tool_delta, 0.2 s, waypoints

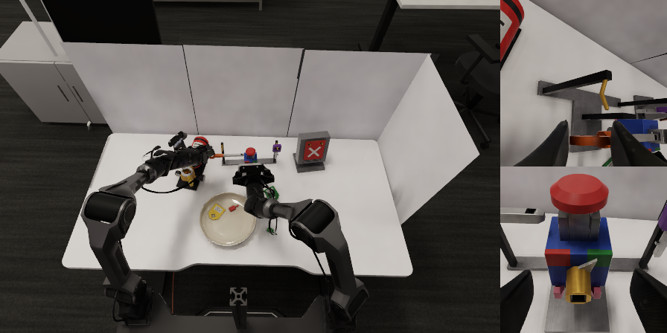R 17 905 596, -6 39 92, 100 0 7, 72. L -142 864 629, 54 60 59, 71 -70 6, 29. Camera 1028, 1 83 55, 100 -1 0

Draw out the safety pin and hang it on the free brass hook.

R511519468500497503494 L510496488506495514493
